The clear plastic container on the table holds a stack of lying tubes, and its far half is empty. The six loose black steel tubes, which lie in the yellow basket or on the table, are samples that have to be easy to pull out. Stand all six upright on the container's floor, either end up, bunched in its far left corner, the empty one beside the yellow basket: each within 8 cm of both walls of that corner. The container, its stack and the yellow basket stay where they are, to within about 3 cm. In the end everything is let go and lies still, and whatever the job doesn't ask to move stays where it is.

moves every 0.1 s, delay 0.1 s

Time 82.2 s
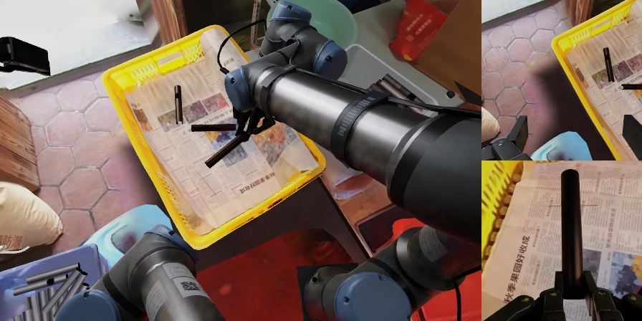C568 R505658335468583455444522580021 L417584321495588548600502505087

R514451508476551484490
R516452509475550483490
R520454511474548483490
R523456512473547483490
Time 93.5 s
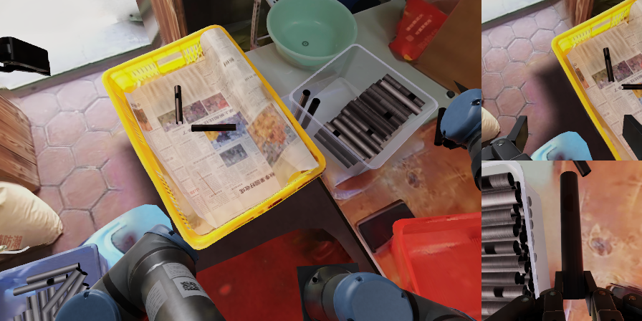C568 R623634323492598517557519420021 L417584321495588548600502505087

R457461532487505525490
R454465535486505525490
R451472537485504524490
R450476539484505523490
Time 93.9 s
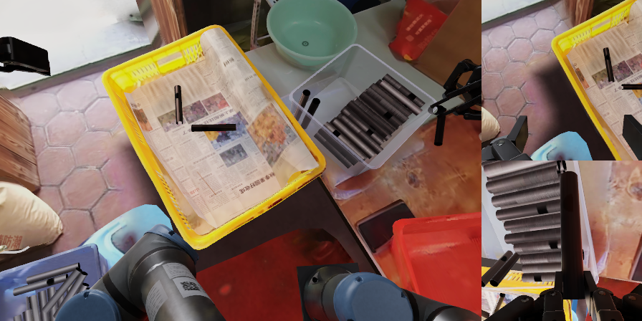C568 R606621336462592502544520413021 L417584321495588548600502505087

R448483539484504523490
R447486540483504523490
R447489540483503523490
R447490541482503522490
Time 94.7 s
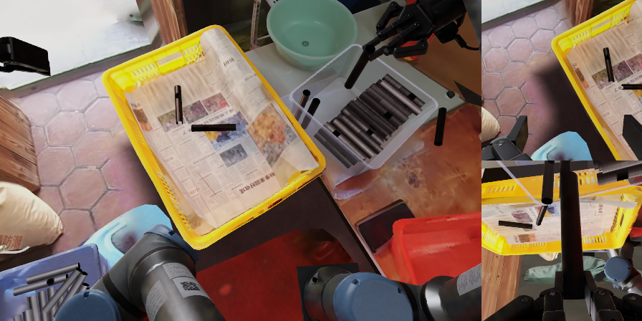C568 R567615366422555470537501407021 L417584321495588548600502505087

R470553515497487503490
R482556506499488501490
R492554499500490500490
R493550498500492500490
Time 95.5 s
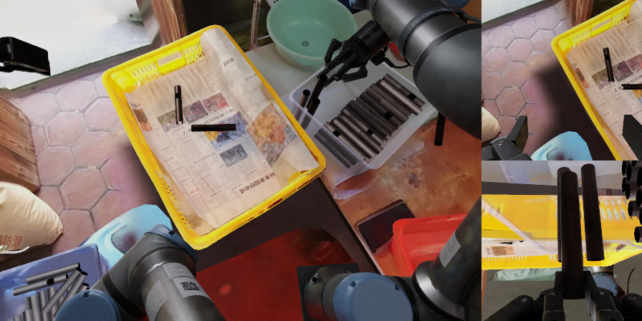C568 R557649369428552454554500416021 L417584321495588548600502505087

R498514499
R499510499
R499504500
hold
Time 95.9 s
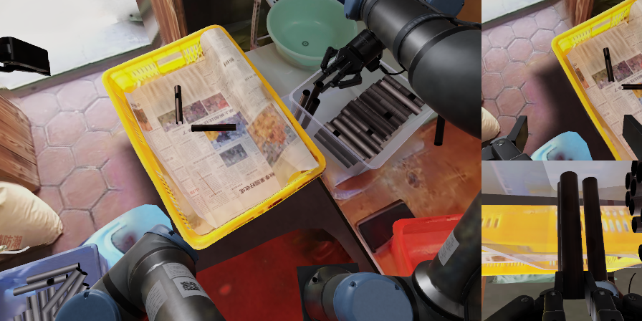C568 R557653368428552454554500416021 L417584321495588548600502505087

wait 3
R497503499500499500490
R495505498
R493507497
R493508497
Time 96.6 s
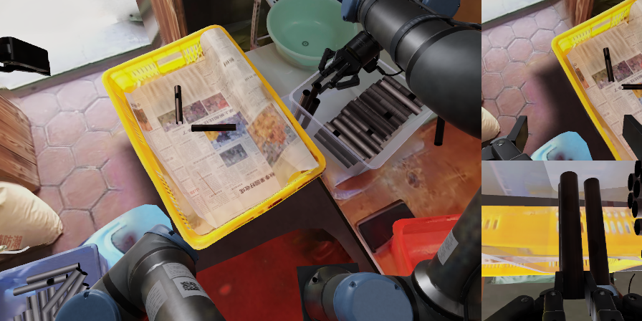C568 R555654368429552453555500416021 L417584321495588548600502505087

R495505498
R497503499
R497502499
R498503499
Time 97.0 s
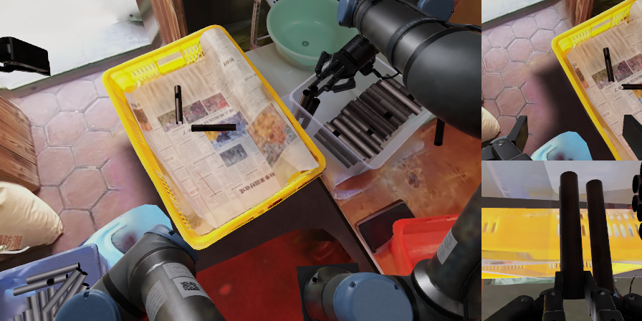C568 R554656368429552453555500416021 L417584321495588548600502505087

R499502499
hold
hold
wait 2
R501500499500500500514
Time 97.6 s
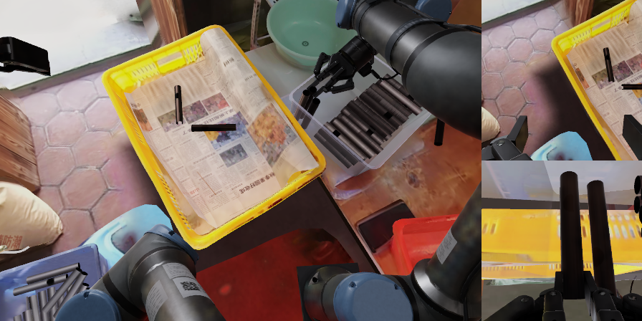C568 R553657367429552453555500416021 L417584321495588548600502505087

R501500499500500500506
R501500499500500500506
hold
hold
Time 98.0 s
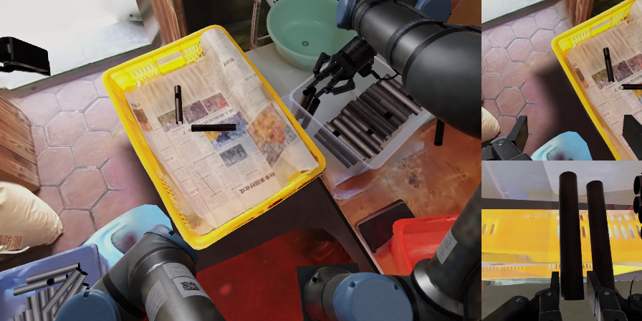C568 R553657367429552453555500416027 L417584321495588548600502505087

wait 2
R503492502
R505485503
R504464505
R501449504500500498500
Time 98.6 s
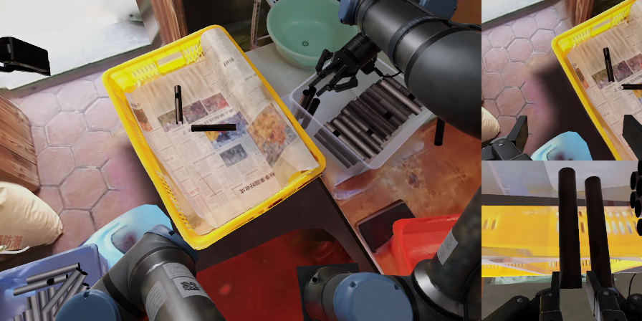C568 R555652368429552453555500416027 L417584321495588548600502505087

R476454499501500490500
R452472493502501482500
R436496490503502474500
R440507490504503470500
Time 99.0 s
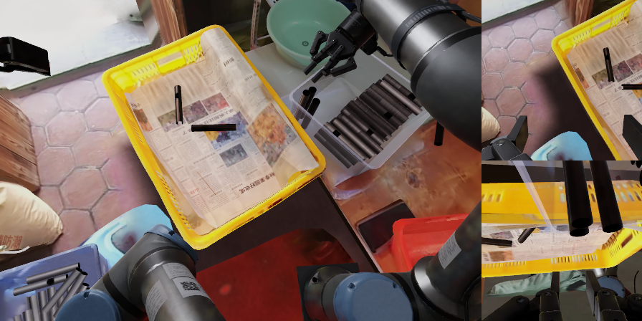C568 R542639366439566455553491416027 L417584321495588548600502505087

R442515491505504467507
R442514490506505466507
R442514491508506467509
R442514491509507468500
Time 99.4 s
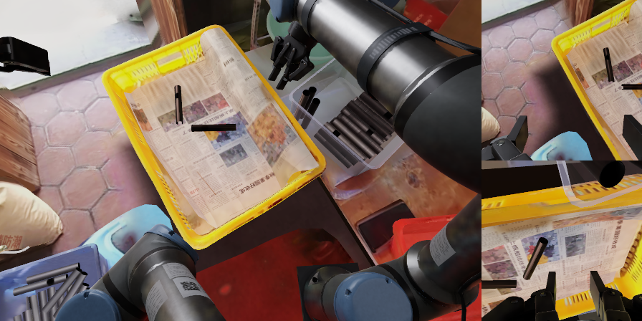C568 R520645363471588463541477412034 L417584321495588548600502505087

R442514491511507469505
R442513491512508469500
R443513491513508469500
R443514491514508470500
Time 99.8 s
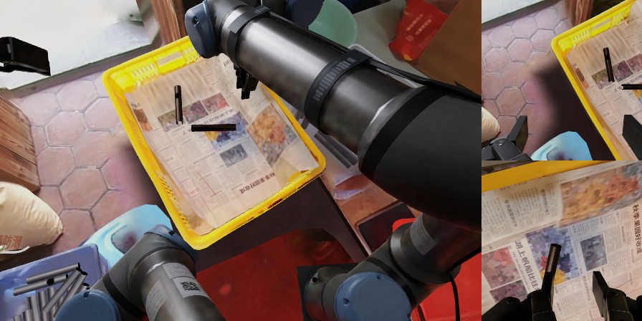C568 R500649360506598479522478405039 L417584321495588548600502505087

R443517491515507471505
R442518491517507471505
R442523491516506475506
R442528490514505479500
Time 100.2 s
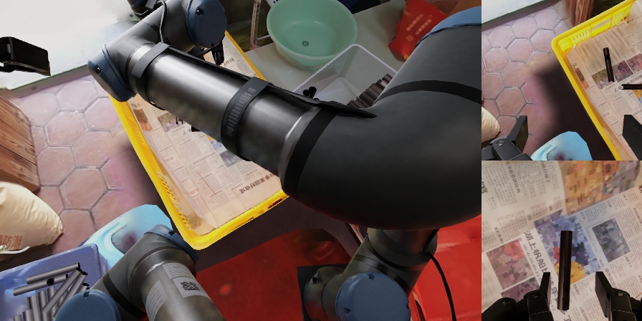C568 R479656357540592496507493401044 L417584321495588548600502505087

R455534492509503488500
R467536493505502493500
R485529496
R492522498
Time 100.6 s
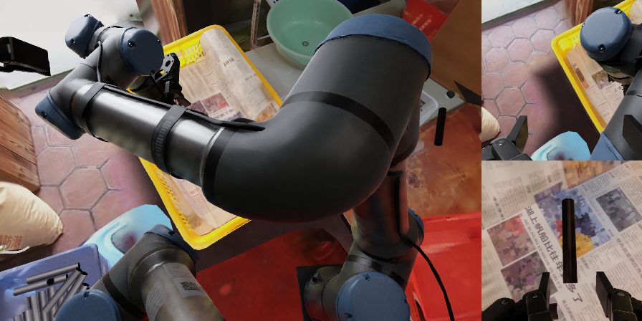C568 R466667354550586502504500400045 L417584321495588548600502505087

R499510500
R500506500
hold
hold
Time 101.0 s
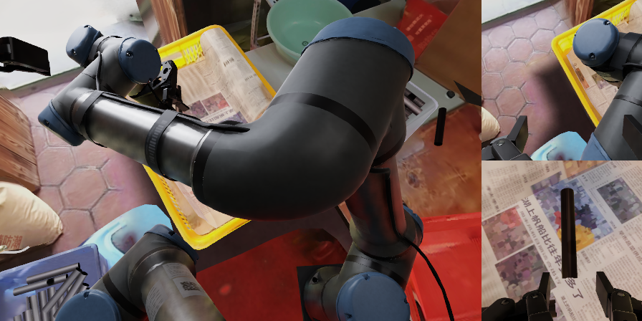C568 R465670354550586502504500400045 L417584321495588548600502505087

hold
R502508500
R504514500
R508522500
R509526500
R510527500
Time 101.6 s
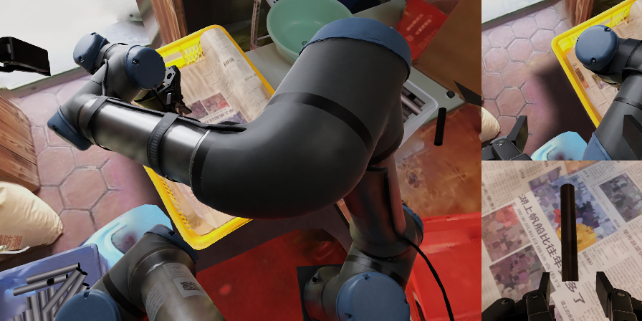C568 R468677354550586502504500400045 L417584321495588548600502505087

R509525501
R507520501
R506517501
R504510500
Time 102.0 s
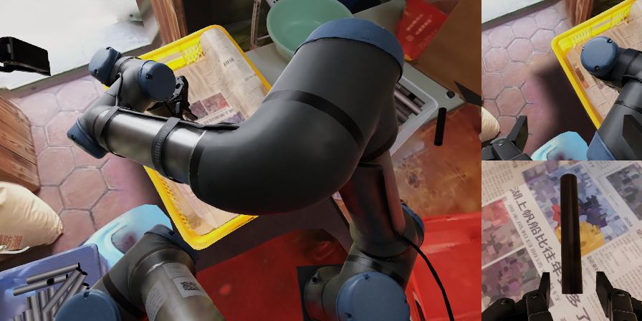C568 R470684355550586502504500400045 L417584321495588548600502505087

R503506500
R501503500500500501460
R500502500500500501460
R500501500499500500460
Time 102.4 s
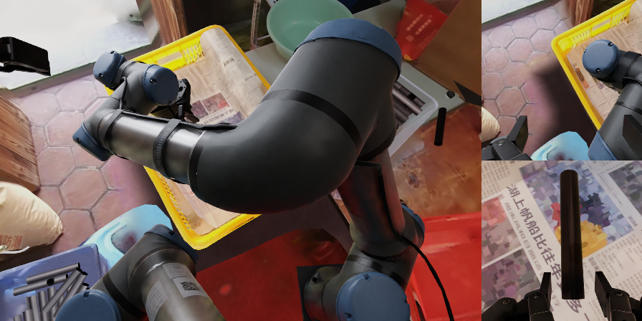C568 R471686354550587502504500400026 L417584321495588548600502505087

R499499500500500500473
R499499500500500500478
R500500500500500500478
R499498500500500500478
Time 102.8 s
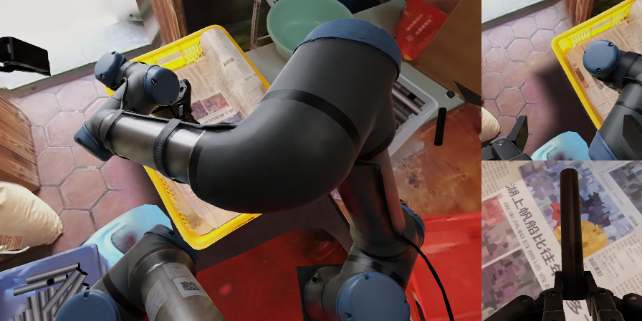C568 R471686354550586502504500400021 L417584321495588548600502505087

hold
hold
R500491500
R500483500
R501461501500500502490
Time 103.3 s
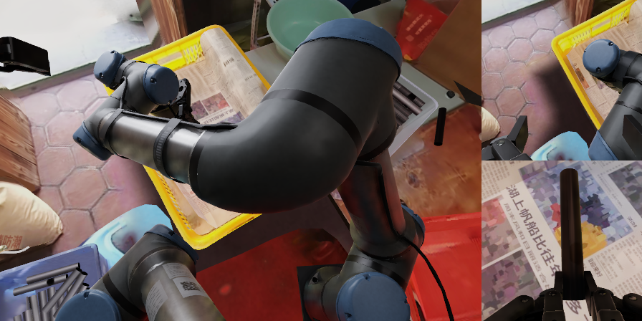C568 R471684354550586502504500400021 L417584321495588548600502505087

R503445501499500504490
R508430501497499511490
R512428502495499516490
R518430503494498522490
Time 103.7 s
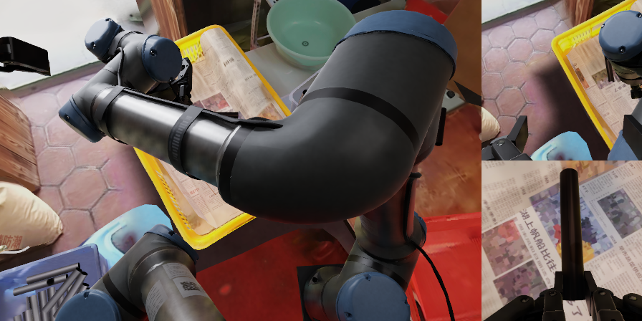C568 R474662355540592499505497400021 L417584321495588548600502505087

R522434503493498525490
R530439503493497527490
R535441504493497527490
R543448506494497527490
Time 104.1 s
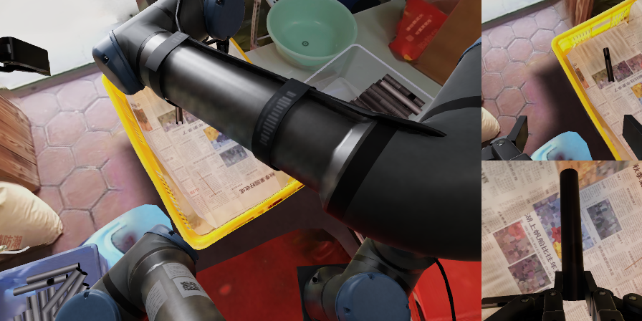C568 R484639356509599491510490401021 L417584321495588548600502505087

R548452507495498528490
R555461507495498528490
R557465507496498528490
R561473508496497528490
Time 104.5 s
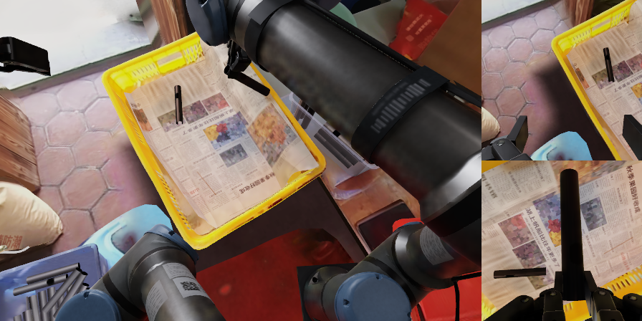C568 R503623358474595484517488402021 L417584321495588548600502505087

R563477508497498528490
R566484508497498528490
R566487508497498528490
R566490509497498528490
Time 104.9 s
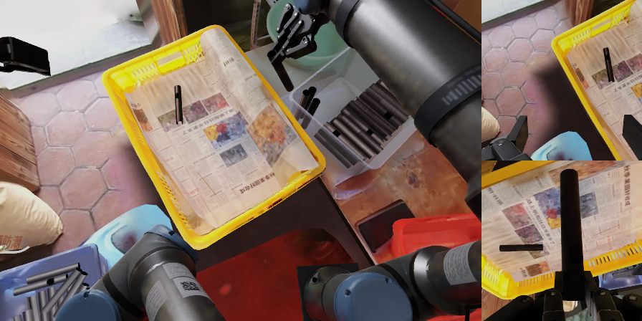C568 R527616361442579479523492403021 L417584321495588548600502505087

R566490510498499528490
R568493509498494525490
R570496508498488522490
R560516506498480515490
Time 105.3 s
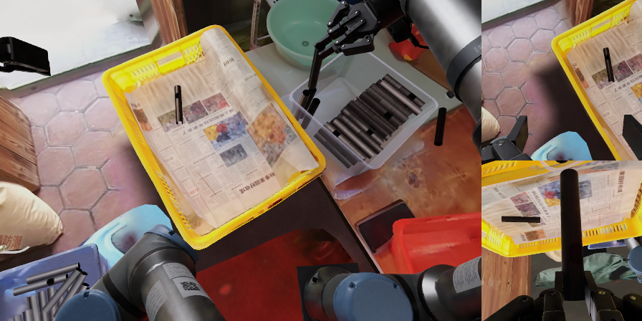C568 R551614364422556472532497405021 L417584321495588548600502505087

R550534503498477509490
R527552498499475504490
R512555496499477501490
R498555495500481500490
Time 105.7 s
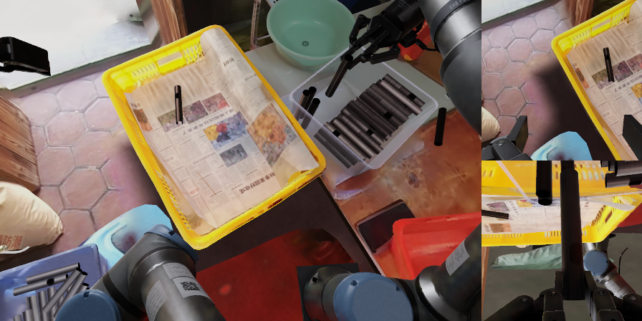C568 R564629364430549448559499419021 L417584321495588548600502505087

R497551496500484500490
R496545496500490501490
R496541496500494500490
R496531497
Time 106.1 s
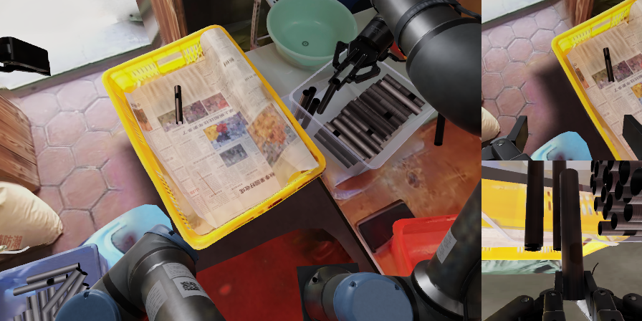C568 R563646362438549439570500429021 L417584321495588548600502505087

R497524498
R498514499
R499510500
R499504500
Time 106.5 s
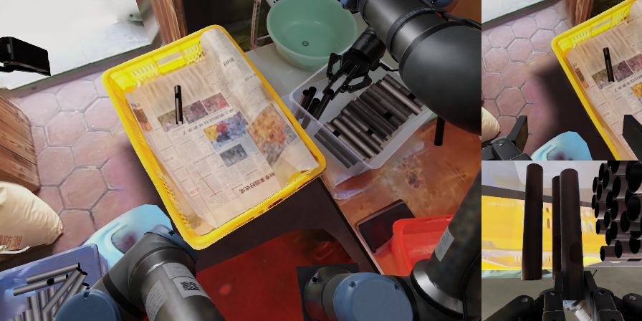C568 R563653362439549438571500429021 L417584321495588548600502505087

R499502500
hold
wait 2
R497503499
R495506498
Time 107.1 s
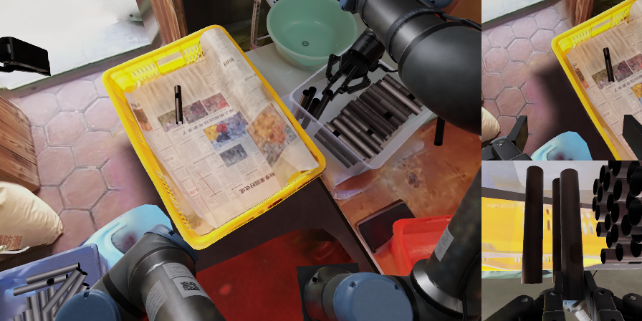C568 R562653362439549438571499429021 L417584321495588548600502505087

R493508497
R493507497
R495504498
R496502499
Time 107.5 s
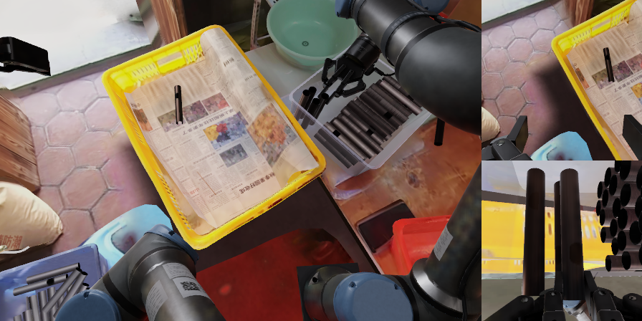C568 R560656361439549438571499429021 L417584321495588548600502505087

R497501499
R498502499
R499502500
hold
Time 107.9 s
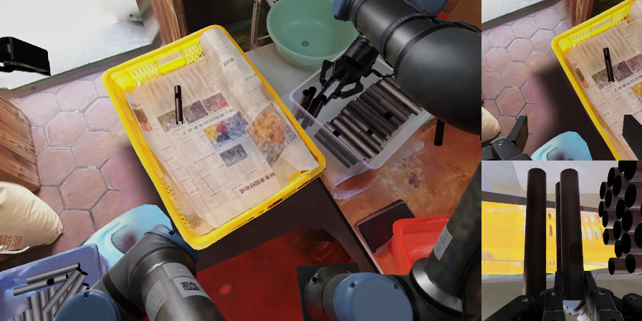C568 R559657360439549438571499429021 L417584321495588548600502505087

hold
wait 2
R500501500500500501514
R501501499500500501505
R501501499500500501505
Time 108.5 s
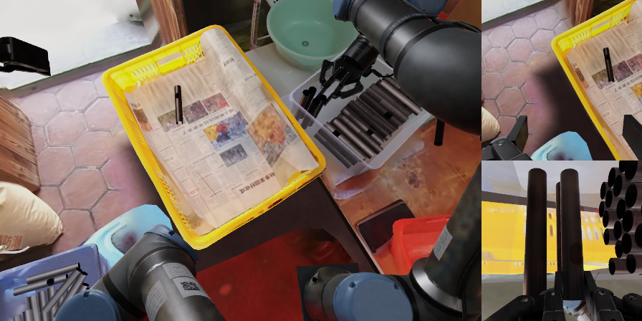C568 R559657360438549438571500429029 L417584321495588548600502505087

hold
hold
hold
hold
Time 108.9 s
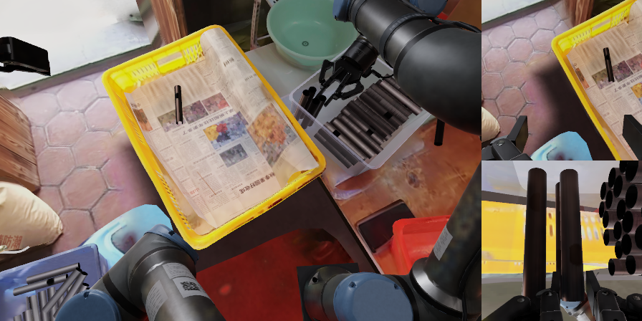C568 R559657360438549438571500429026 L417584321495588548600502505087

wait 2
R502492503
R504485505
R507465506
R509450505
R526447498508500496500
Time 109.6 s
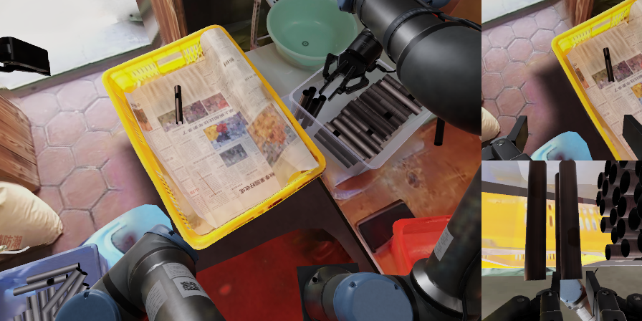C568 R561647362438548438571500429026 L417584321495588548600502505087

R541455491514500494500
R555478485522499490500
R557495485525499489500
R559508484529498486506
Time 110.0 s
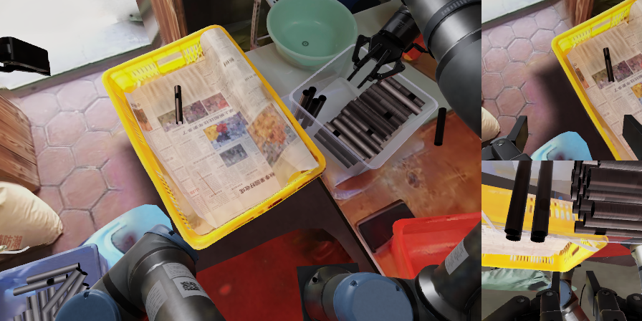C568 R579637358445568451572508431026 L417584321495588548600502505087

R558507484529498486506
R557507484528496485508
R558507484527496485500
R558507484527496483505
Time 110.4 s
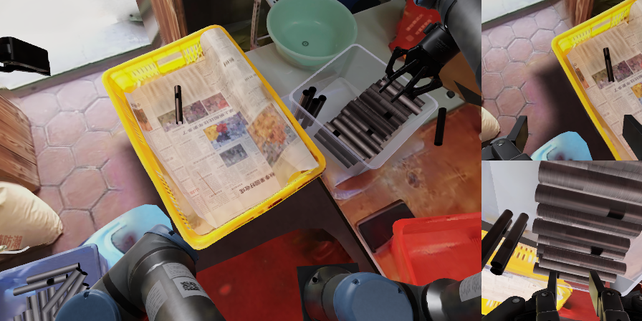C568 R600640352461589478577518439035 L417584321495588548600502505087

R558507484527496483500
R557507485526496482505
R558507485526495481500
R558509486525495480500
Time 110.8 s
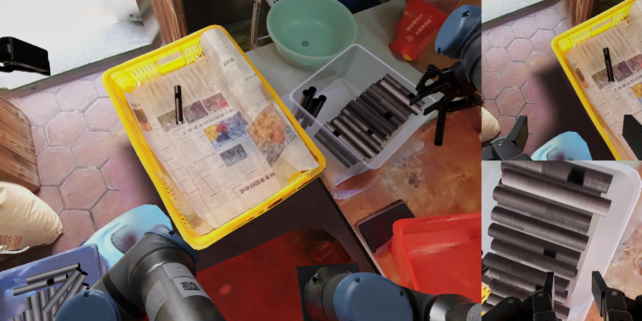C568 R622644346483598508584518450040 L417584321495588548600502505087

R558511486524495480500
R556517487523496479500
R555521488523496478500
R552532492519496481506
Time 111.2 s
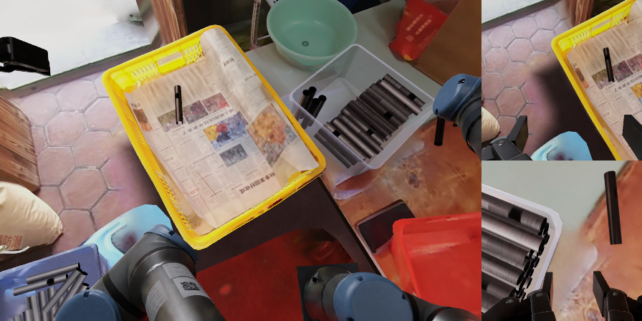C568 R643650341508592538591508459040 L417584321495588548600502505087

R549540495515497484506
R535544500508499491505
R522541502504500495500
R510529504
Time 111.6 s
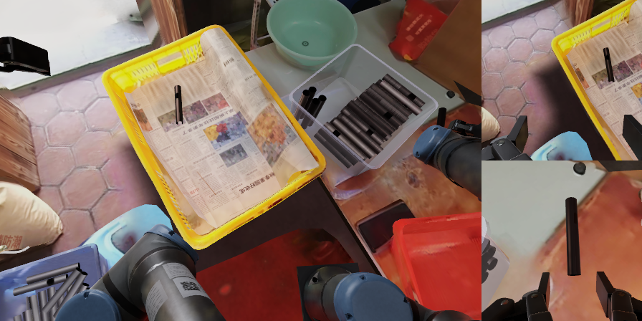C568 R657665340520584550592500462045 L417584321495588548600502505087

R505520503
R501507502
R500503501
hold
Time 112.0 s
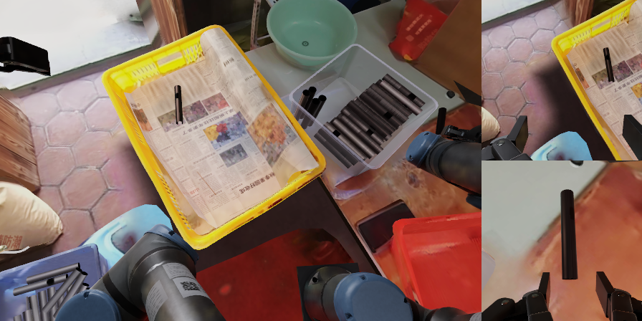C568 R658670341521584550592500462046 L417584321495588548600502505087

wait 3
R501505503
R502511505
R503521508
R504525510
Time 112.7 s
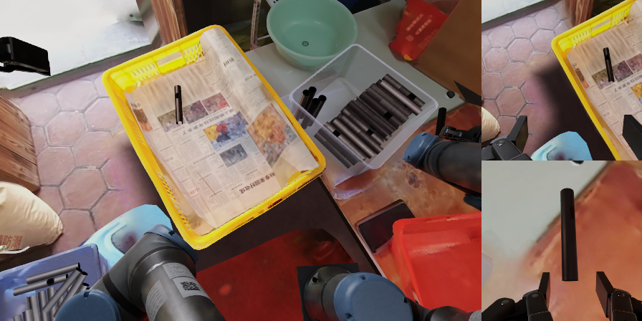C568 R658673342521584550592500462046 L417584321495588548600502505087

R504527510
R503524510
R502519508
R502515506
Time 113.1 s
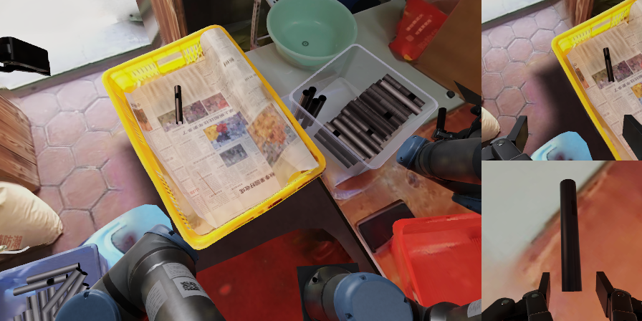C568 R660682345521584550592500462046 L417584321495588548600502505087

R502510504
R501506503
R501503502500500500460
R500501501500500500460
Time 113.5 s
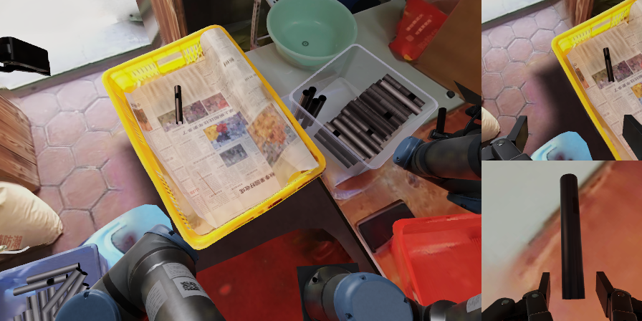C568 R660685346521584550592500462044 L417584321495588548600502505087

R500501501500500500460
R500500500500500500473
R500500500500500500479
R500500500500500500479
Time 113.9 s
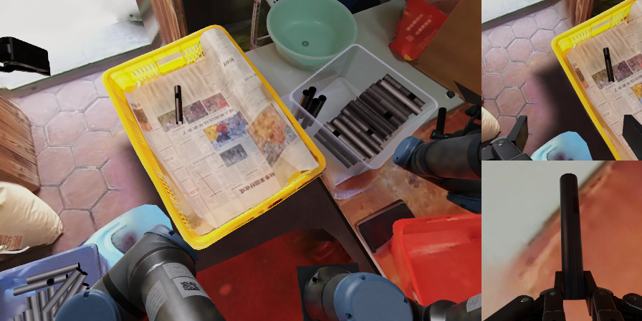C568 R660685346521584550592500462021 L417584321495588548600502505087

R500492500500500500479
R500484500
R498462501500500502490
R496446502500501504490
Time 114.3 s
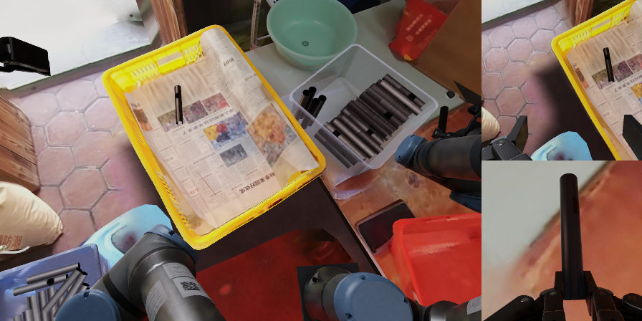C568 R660680346520584550593500462021 L417584321495588548600502505087

R491431504499504511490
R487430504497506517490
R481430506495509524490
R476433507493511527490
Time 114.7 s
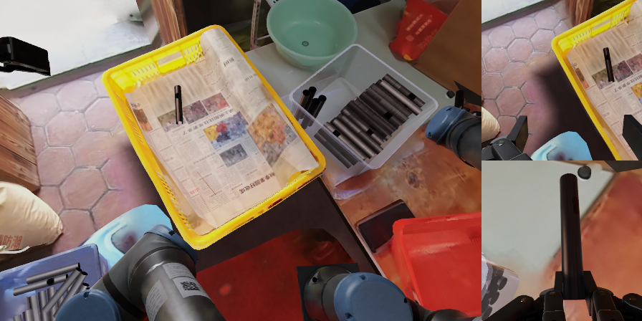C568 R655655348506589546588516456021 L417584321495588548600502505087

R468438510490512529490
R463441511489512529490
R455448513487512528490
R450452515486512528490
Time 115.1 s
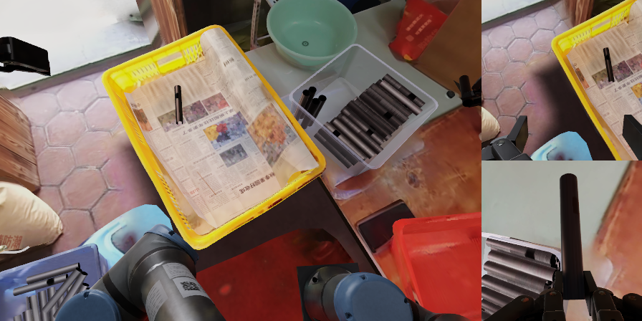C568 R642633352478591534569539439021 L417584321495588548600502505087

R444461517483512527490
R441466519482512526490
R437475520480511524490
R436479520479510524490
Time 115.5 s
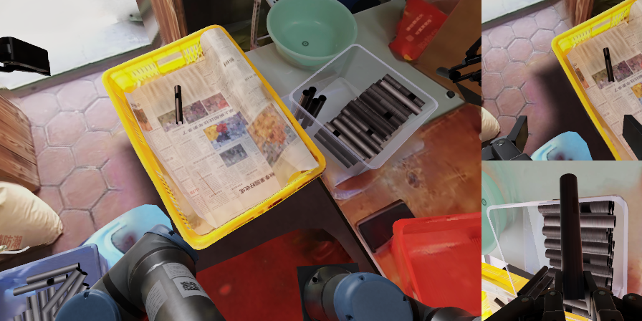C568 R621620358453586520544543421021 L417584321495588548600502505087

R434486520477510523490
R434488520477509522490
R432490521475508521490
R433490521474507520490
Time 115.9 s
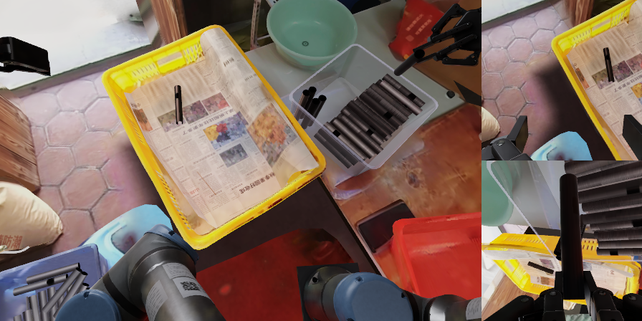C568 R596615366431572503524527407021 L417584321495588548600502505087

R432495521475501516490
R432499520478495513490
R440519516484486508490
R449535512489481505490
